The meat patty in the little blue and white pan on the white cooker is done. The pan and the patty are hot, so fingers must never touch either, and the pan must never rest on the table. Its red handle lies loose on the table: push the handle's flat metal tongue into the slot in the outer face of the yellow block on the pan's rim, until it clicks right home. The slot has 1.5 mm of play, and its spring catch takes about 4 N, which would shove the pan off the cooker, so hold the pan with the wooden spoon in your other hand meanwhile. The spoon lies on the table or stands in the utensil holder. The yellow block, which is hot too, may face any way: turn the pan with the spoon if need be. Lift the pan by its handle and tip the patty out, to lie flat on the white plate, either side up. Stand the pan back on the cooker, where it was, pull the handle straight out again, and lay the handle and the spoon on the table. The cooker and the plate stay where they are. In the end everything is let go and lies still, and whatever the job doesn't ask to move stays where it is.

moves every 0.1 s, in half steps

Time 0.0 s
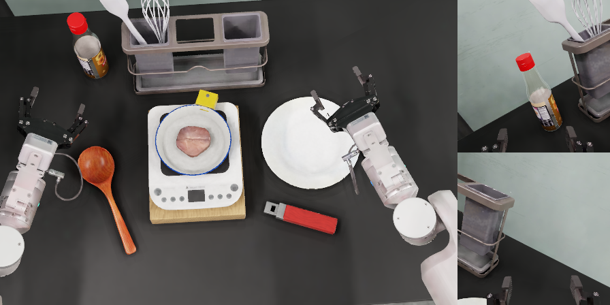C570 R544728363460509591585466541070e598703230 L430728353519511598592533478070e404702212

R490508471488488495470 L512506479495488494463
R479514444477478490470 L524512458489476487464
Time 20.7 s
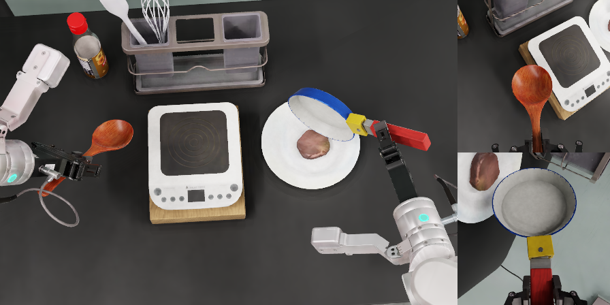C570 R559716336487535593453415525026e626660234 L446711322535587534589480459011e379650234

R495498488517500487490 Le498476502
R497500490515500491490 Le498474502
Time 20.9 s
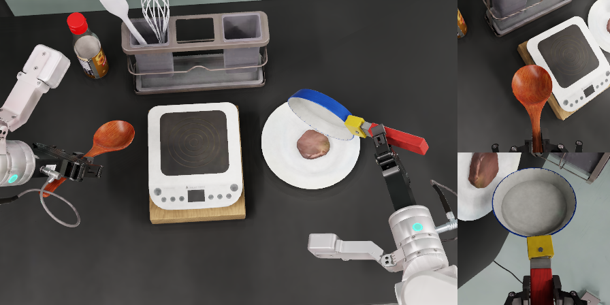C570 R558716335488531594450416521026e626662235 L447711322536587534589479459011e379649235

R500500496506500495490 L496498502
R506500500
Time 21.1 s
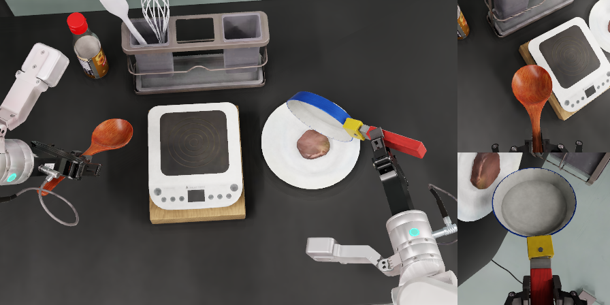C570 R558716334488529595448416519026e626662235 L446711322535587534589480459011e379648235

R506496502
R504494502
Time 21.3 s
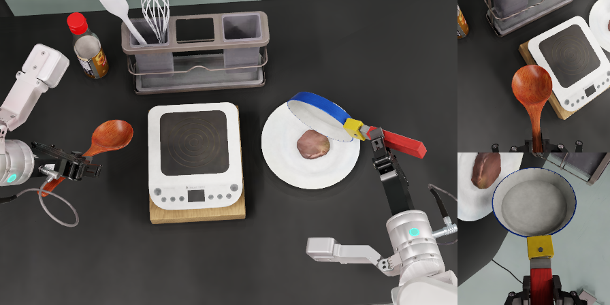C570 R558716334488529595448417519026e626662235 L446711322535587534589480459011e379648235

R504494502
R504496502
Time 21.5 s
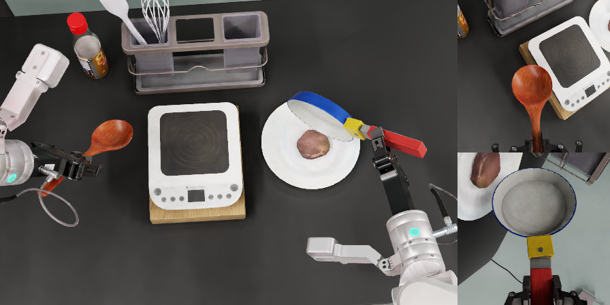C570 R558716334488529595448417519026e626662235 L446711322535587534589480459011e379648235

R504496502
R502498502
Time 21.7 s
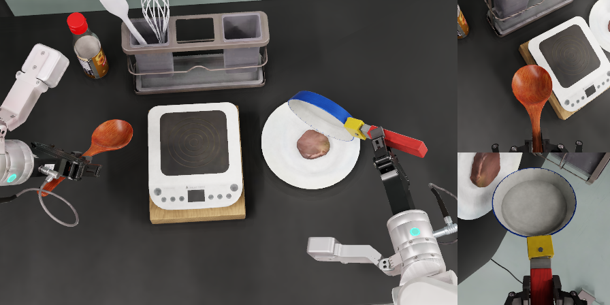C570 R558716334488528595448417518026e626662235 L446711322535587534589480459011e379647235

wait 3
R511484515487502509490
R520468530472500518490
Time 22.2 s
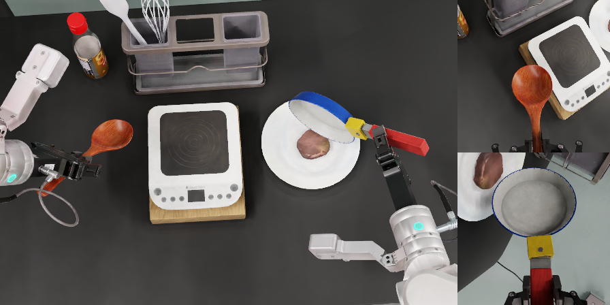C570 R559717335488533594450417523026e626661235 L446711322535587534589480459011e379647235

R519450540470500522490
R515450537472502522490
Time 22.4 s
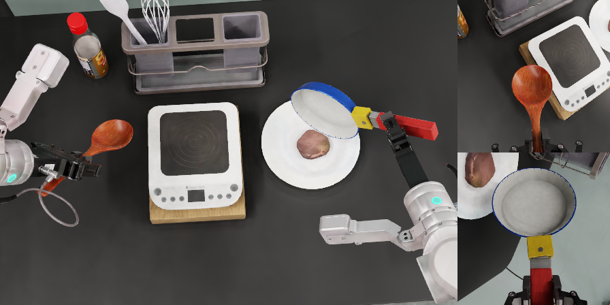C570 R561713338485543589457416533026e628656233 L446711322535587534589480459011e379647235

R500464524472504522490
R493474517472508522490 Le500482502
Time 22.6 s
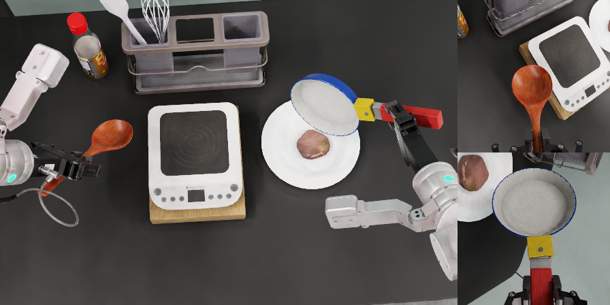C570 R562709341483551584464417543026e628654233 L446711322535587534589480459011e379647235

R477484508470506522490 Le500478502
R471486508470506524490
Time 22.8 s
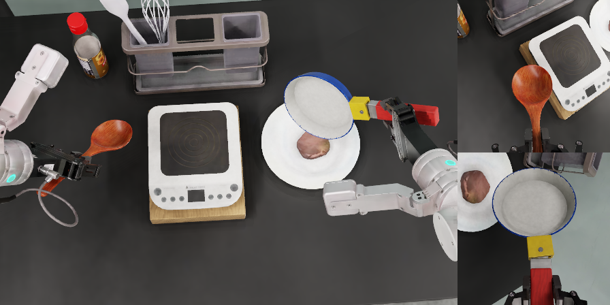C570 R559708341480561576474422556026e627655236 L446711322535587534589480459011e378645235

R471486506470508524490
R473486506470508524490
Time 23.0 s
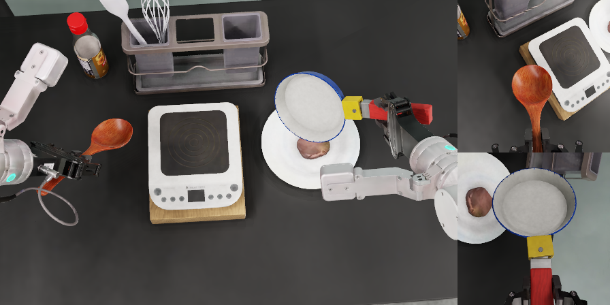C570 R557708341478567571480425563026e626656238 L446711322535587534589480459011e378645235

R467490505472506524490
R466496503472508524490
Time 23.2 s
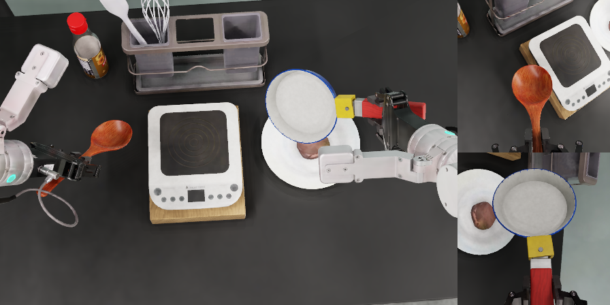C570 R553707342473573563490433574026e624657242 L446711322535587534589480459011e378645235

R450508494470508526490 Le500482502
R439516489472508526490 Le500480502
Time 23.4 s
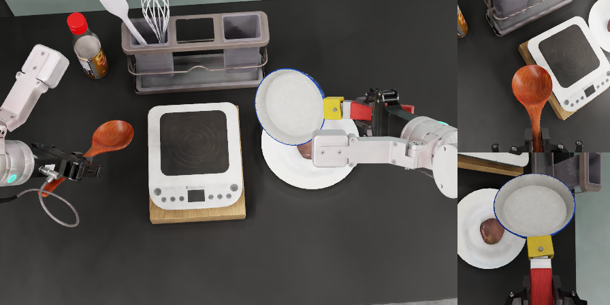C570 R548708341468577556498441580026e622659245 L446711322535587534589480459011e379644235

R431524484472506526490
R431528482472506526490
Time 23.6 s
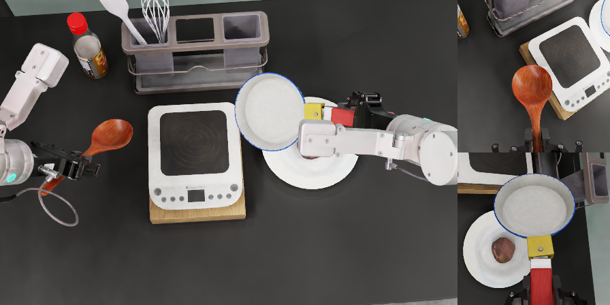C570 R543709340464578551503447585026e620661248 L446711322535587534589480459011e379643235

R453522488483504517490
R453522486483504517490
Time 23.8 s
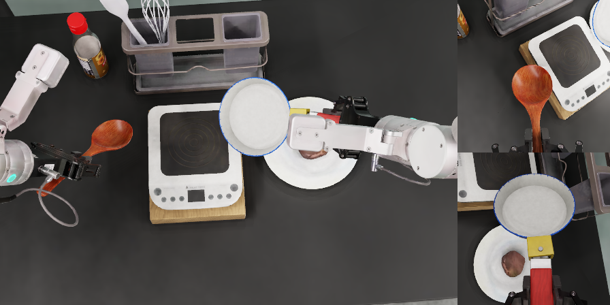C570 R537712338459579545509455589026e618664251 L446711322535587534589480459011e379643235

R441526481476506522490
R451520484482502519490
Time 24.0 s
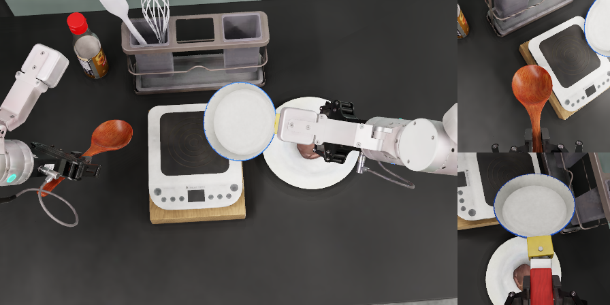C570 R532715337454579540514462592026e616666253 L446711322535587534589480459011e379642235

R453522486483504517490 L502500500e502482502
R441526485476506522490 Le502482504
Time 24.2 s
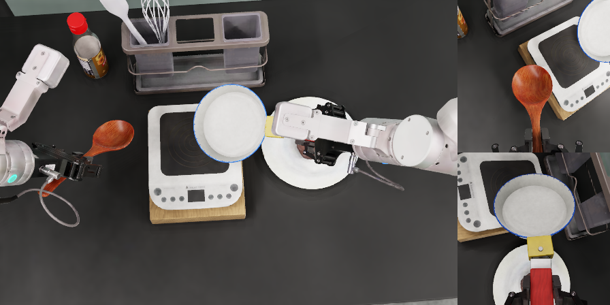C570 R527717336449579536518469593026e614669254 L446711322535587534589480459011e379641235

R449522484480504518490
R459528487480504518490 L520498506
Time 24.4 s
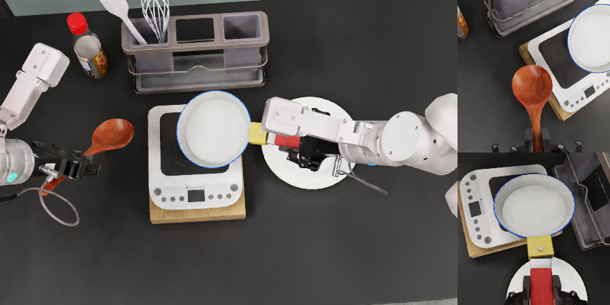C570 R522719334445578531521477595026e611672255 L447711322535587534589480459011e379640236

R453540484476506524490 L540498507
R455550482476506526490 L561494513
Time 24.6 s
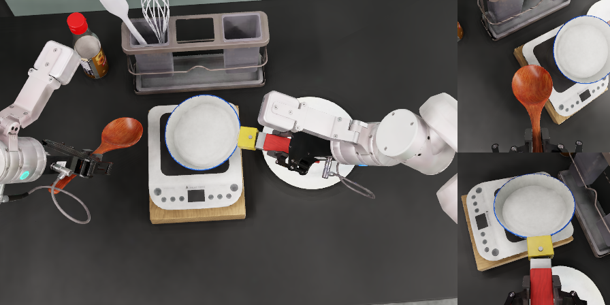C570 R518723333439575526525487596026e609675256 L451710323535587534589480459011e381640239

R469550485480506522490e479544492 L569494516
R481538490485504515490 L557494513
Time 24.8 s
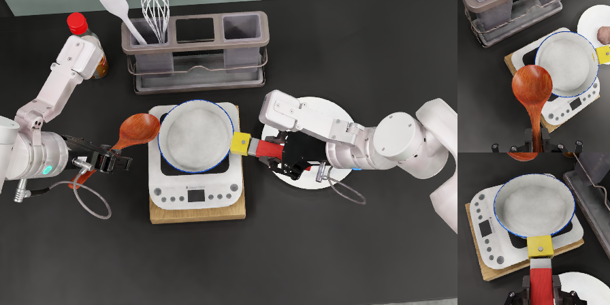C570 R516728332435573523528494596026e607679255 L458710324536587534589480459011e383640243

R485530491489502509490 L551500510
R489520493495500508490 L545504512
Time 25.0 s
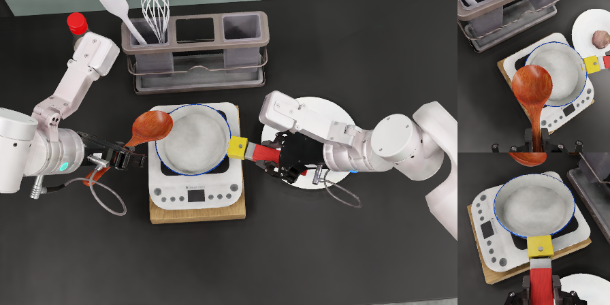C570 R515730332434572522528497596026e606680255 L463709325536587534589480459011e386639247

R490518495496500506490 L545506510
R492512495 L527504508
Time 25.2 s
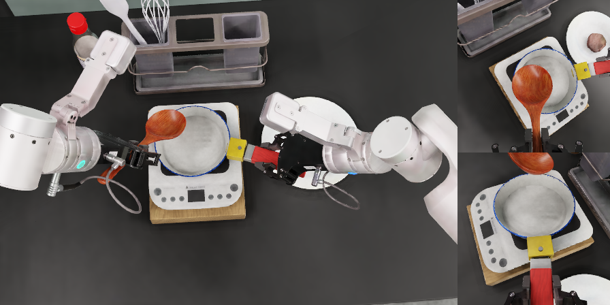C570 R515732332433571521529499596026e606681255 L467710326536587534589480458011e388639250

R494510496 L518510503
R495510494 L512516501
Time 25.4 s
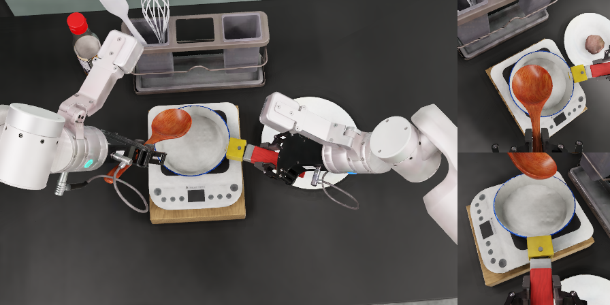C570 R514732332433571521529499596026e606681255 L469710326536587534589480458011e389639251

R495510494 L510520499
R494508496 L506518498
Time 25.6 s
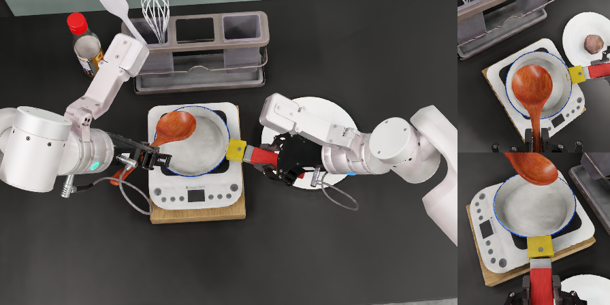C570 R514733332433571521529499596026e606682254 L471712326536587534589480458011e389640252

R494508496 L504516500
R496508496 L504516500
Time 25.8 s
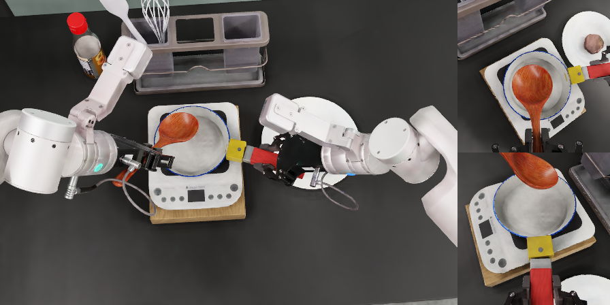C570 R514734332433571521529499596026e605682254 L472713326536587534589479458011e390641252

R496510496 L504516500
R496508496 L502514500
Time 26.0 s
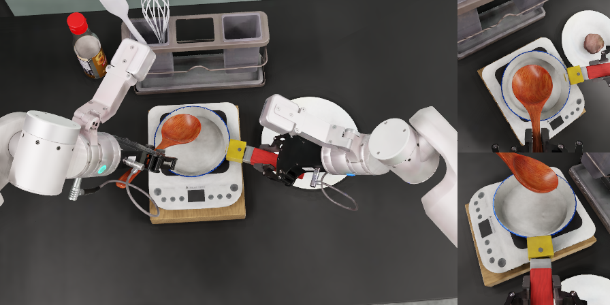C570 R514734332433571521529499596026e605682254 L473714326536587534589479458011e390641253

R497506494 L500510502
R494504496 L496506502
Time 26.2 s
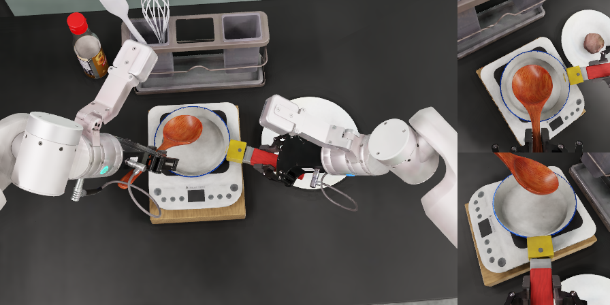C570 R514734332433571521529499596026e605682254 L473715326536587534589479458011e391641253

R494504496 L494504502
R496502496 L494502502
R496502496 L496502502
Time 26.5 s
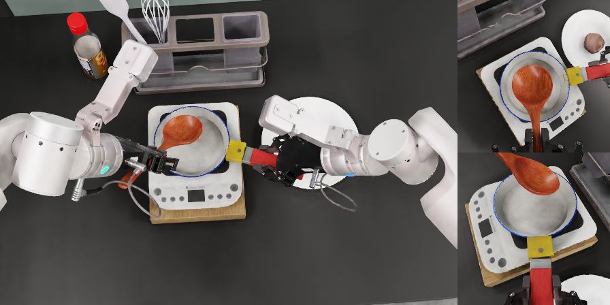C570 R514735332432571521529499596026e605682254 L473715326536587534589480458011e391641253

R496502496 L494502502
R498502496
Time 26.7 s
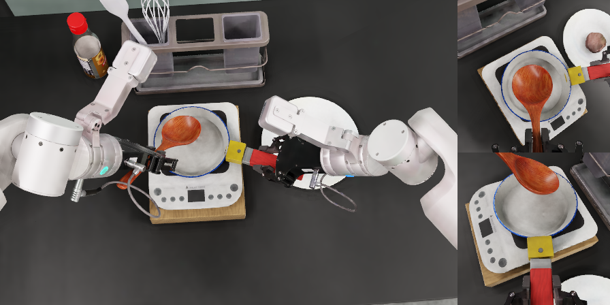C570 R514735331432571521529499596026e605682254 L472716326535587534589480459011e391641253

hold
hold
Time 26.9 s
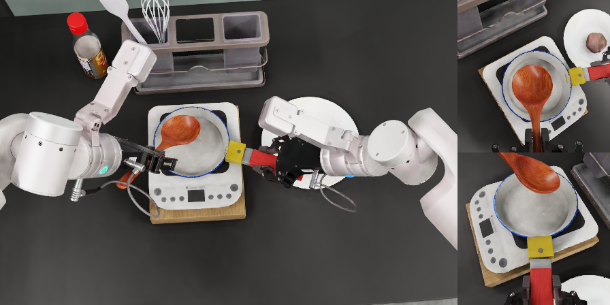C570 R514735331432571521529500596026e605682254 L472715326535587534589480459011e391641253

hold
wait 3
L498518496500494500490
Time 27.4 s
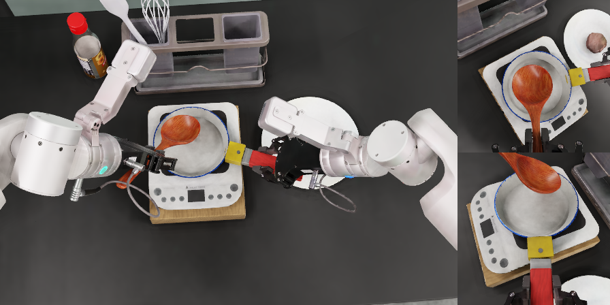C570 R514735331432571520529500596026e605682254 L472715326535587534589480459011e391641253

L497534492502490500490
L495542486500492502490
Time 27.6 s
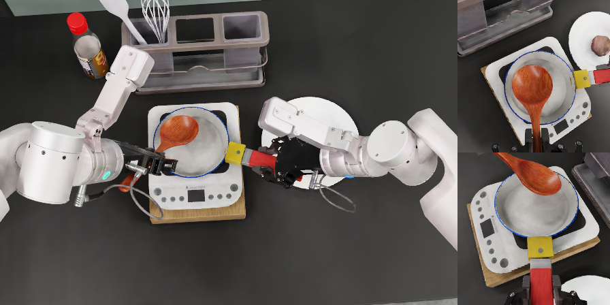C570 R514735331432571520528500596026e605682254 L472719326534587537591481463011e390642253

L493538487498494502490
L493524493
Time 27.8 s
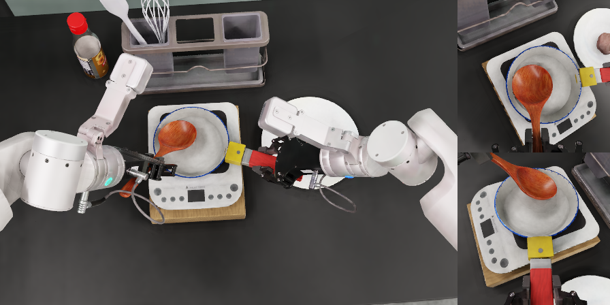C570 R514735331432571520528500596026e605682254 L471722325533587537591481464011e390643253

L490514497
R508500499 L492506499
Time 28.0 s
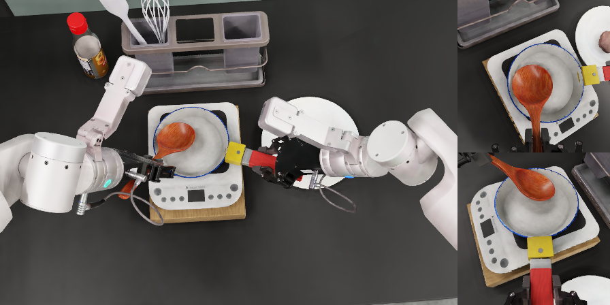C570 R514735331432570520528500596026e605682254 L470723325533587537591481464011e390644252

R516500497 L494504500
R522500496 L498504498
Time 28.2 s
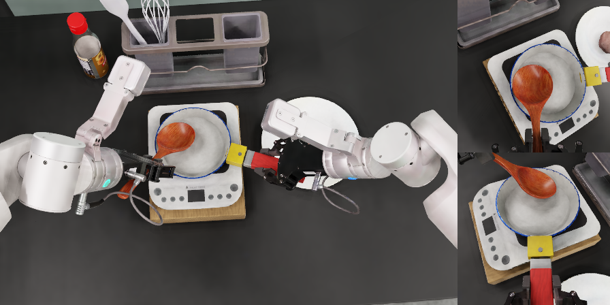C570 R515735330432570520528500596026e606682253 L471723325533587537591480464011e390644252

R526500498 L496504498
R530500498 L496504498
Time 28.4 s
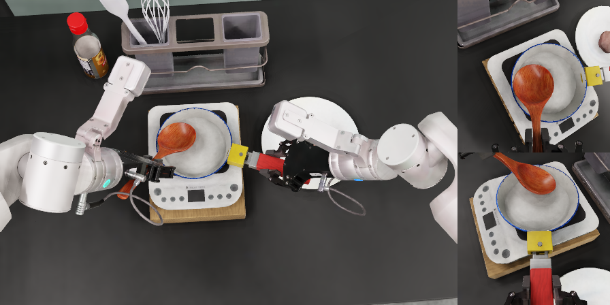C570 R517735330432570520528500596026e608681252 L471723325533587537591480464011e390644252

R528500498 L496504498
R524500498 L496502500
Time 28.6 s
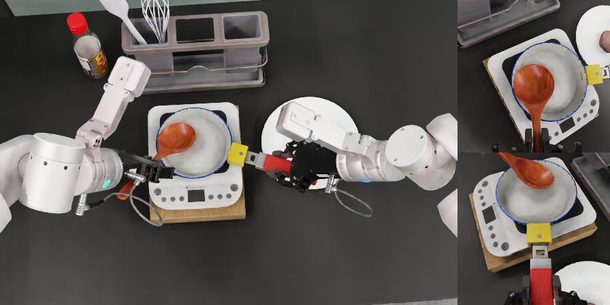C570 R520735329432571520528500596026e609680251 L470723325533587537591481464011e390644252

R518500499
R514498499
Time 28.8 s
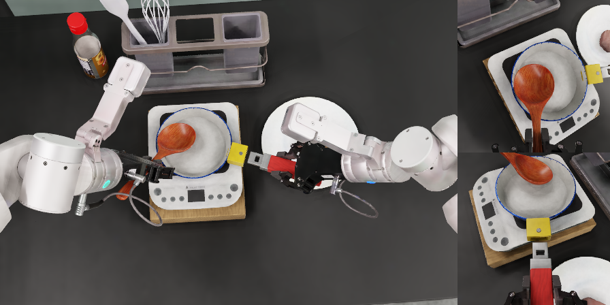C570 R522735329432571520528500596026e610680250 L470723325533587537591481464011e390644252

R516498497
R516498497
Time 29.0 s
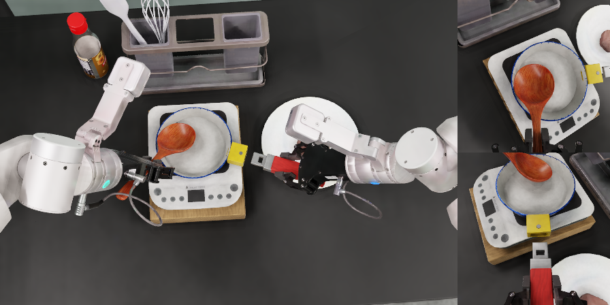C570 R523735329432571520528500596026e611679250 L470723325533587537591481464011e390644252

R516498497
R510498501
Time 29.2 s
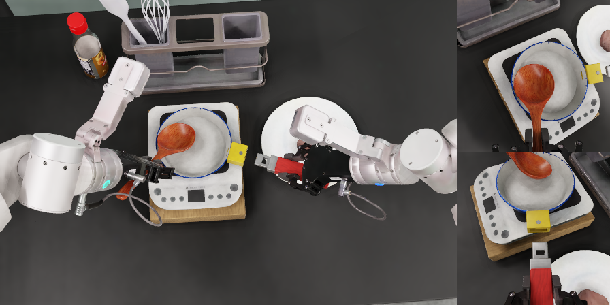C570 R524735328432571520528500596026e612679249 L470723325533587536591481464011e390644252

R504498502
hold
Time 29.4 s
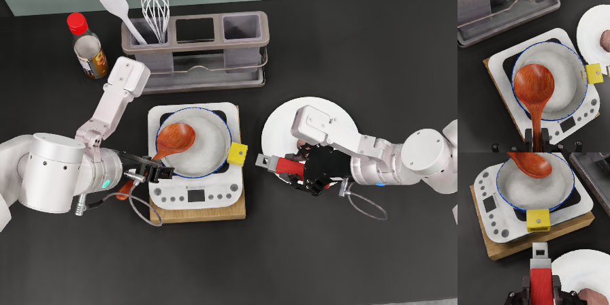C570 R525735328432571520528500596026e612679249 L470723325533587536591481464011e390644252

hold
hold
R513506491 L506474498
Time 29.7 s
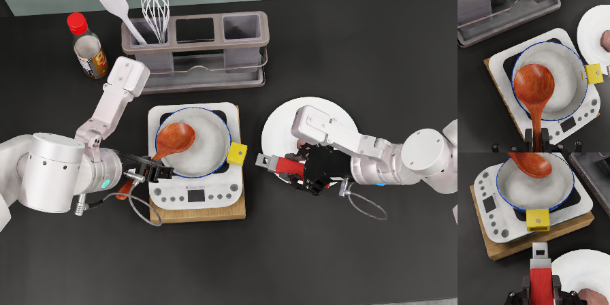C570 R525735328432570520528500596026e612679248 L470723325532588536592481465011e390643252

R522514478 L510446497
R521524464 L502442496512502497490
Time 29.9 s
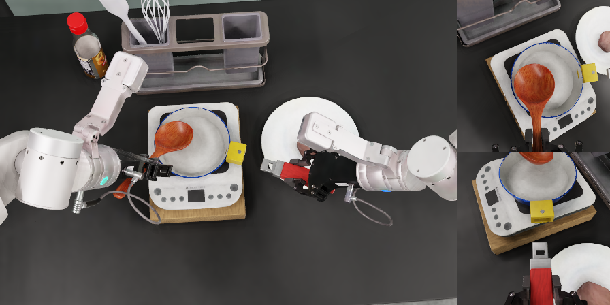C570 R527737326432570521529500596026e614678246 L470718325531587537592482465011e389642251

R512528457 L488454495522504496490
R508532452 L463490487529504492490
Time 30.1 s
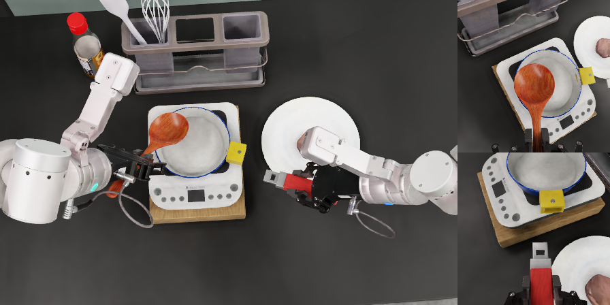C570 R528739323432570521529500596026e615678244 L468715324532585543592484463011e386642248

R506532452 L449510486535506493490
R506530456 L442536477531504492490
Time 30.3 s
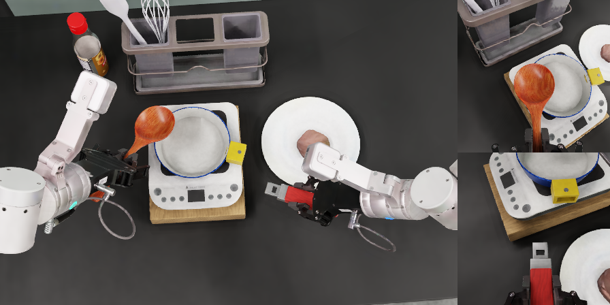C570 R529742317432570521529499596026e617677240 L461716324535575556590488458011e380645237

R505528458 L448542478529504492490
R504522470 L465534481519502494490
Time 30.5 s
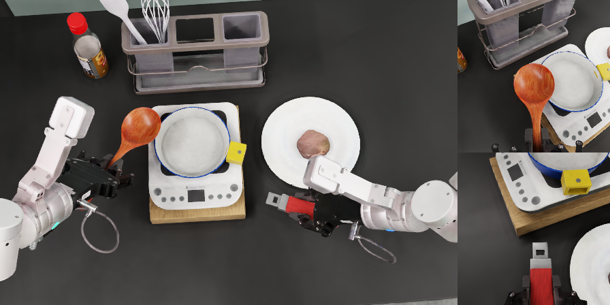C570 R529745314432570521529499596026e618677238 L455720323537569563590491457011e377647230

R502520478 L469540481516502495490
R501520484 L469544487525504494490
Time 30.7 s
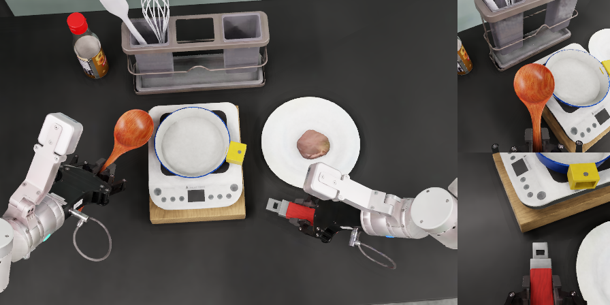C570 R529746312432570521529500596026e619677237 L452723322539562568589494455011e375648226

R503518486 L467548483516502495490
R503518492 L473554486512502497490
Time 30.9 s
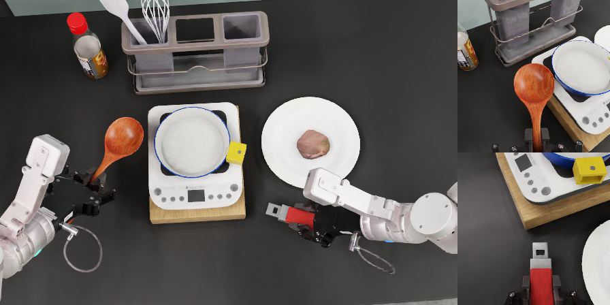C570 R529748311432570520529500596026e619677237 L448728321540558571589496454011e375650224

R502516498 L479556492516504495490
R500518500 L477572488512504495490e504534498
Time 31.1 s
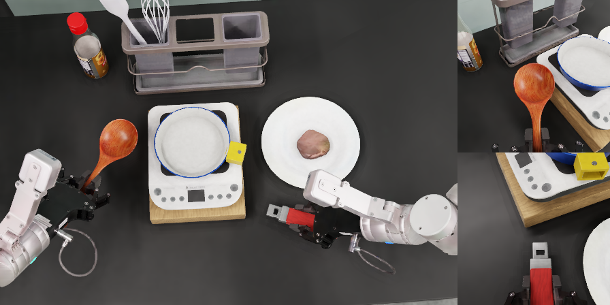C570 R530749311432570520529500596026e619678237 L445731321541553574589497454011e375651223

R500516500 L483574489510502497490e509538507
R500516500 L487572491510502497490
